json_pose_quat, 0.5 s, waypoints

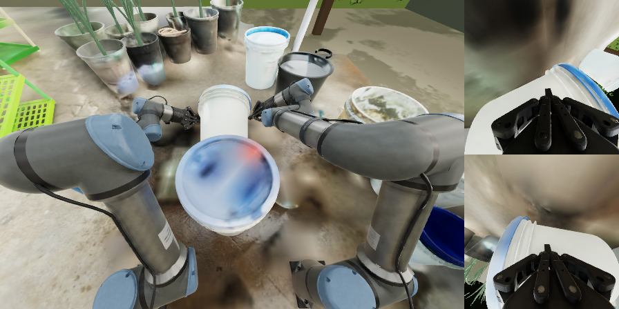R 730 -113 183, 17 69 -71, -93 -11 -34, 0. L 737 182 155, 36 -69 -63, 81 -11 58, 0. Camera 76 -1 767, 57 -1 -82, -1 -100 0
{"right": {"position": [0.730, -0.113, 0.183], "rotation": [0.351, -0.730, 0.566, 0.155], "gripper": 0.000}, "left": {"position": [0.737, 0.182, 0.155], "rotation": [0.427, 0.743, 0.513, -0.050], "gripper": 0.000}}

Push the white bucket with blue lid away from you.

{"right": {"position": [0.736, -0.112, 0.183], "rotation": [0.354, -0.731, 0.562, 0.158]}, "left": {"position": [0.737, 0.176, 0.177], "rotation": [0.431, 0.743, 0.510, -0.052]}}
